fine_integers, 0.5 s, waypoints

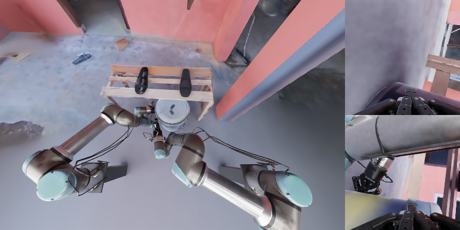R 427 155 277, 96 18 -20, 16 18 97, 1. L 633 112 45, 22 -88 -43, 34 -34 88, 0. Camera 104 4 1178, 38 1 -92, 1 -100 -1
42732,15542,27749,11119,15660,11358,57,63294,11214,4515,19496,4969,-12,0

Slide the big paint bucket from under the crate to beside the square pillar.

43066,15301,28271,11108,15653,11402,0,63164,10933,4957,19474,4946,-5,8
